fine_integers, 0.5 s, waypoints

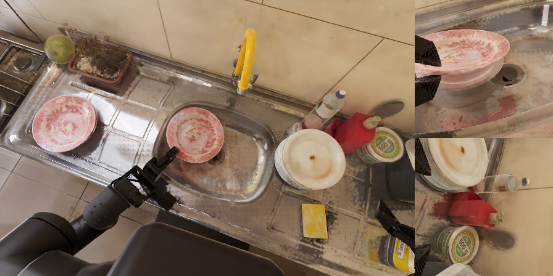R 380 -447 197, 76 30 -58, 39 -92 2, 95. L 329 195 -8, 77 -21 -60, -53 32 -79, 13. Camera 168 12 822, 29 11 -95, 34 -94 0
38049,-44686,19671,-25984,-5383,-13525,9460,32946,19487,-816,-12753,20043,-8814,1319

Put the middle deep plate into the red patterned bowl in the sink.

38049,-44686,19671,-25984,-5383,-13525,9460,28676,20669,2030,-12805,20170,-8724,1408
